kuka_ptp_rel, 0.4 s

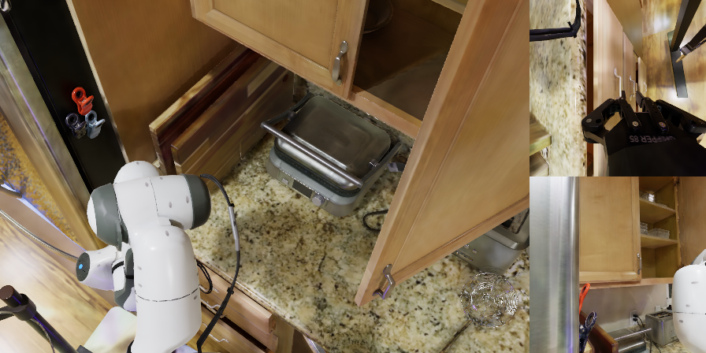R joints 32 43 20 -136 -86 131 57, 283 244 -72, 41 -42 -81, -85 15 -51, 26. Camera -134 -256 1480, 47 25 -85, 48 -88 0

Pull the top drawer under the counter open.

PTP_REL {A1 0.53, A2 0.58, A3 -0.16, A4 0.30, A5 -0.34, A6 -0.51, A7 0.81}
GRIP(26.5)
